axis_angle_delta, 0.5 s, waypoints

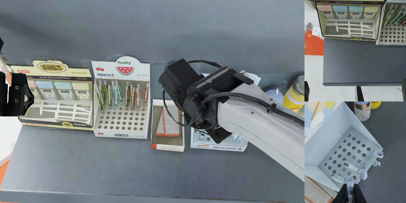R 322 -145 178, 43 -42 -80, -81 -56 -14, 8. L 276 287 324, 49 -2 -87, -1 -100 1, 98. Camera 10 16 706, 56 0 -83, 0 -100 0

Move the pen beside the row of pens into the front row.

right position: 0.1 0.0 -1.5; rotation: -0.63 0.78 0.00 2.8; gripper: 0.0
left position: 0.0 0.0 0.0; rotation: -0.31 -0.92 0.25 0.1; gripper: 9.8
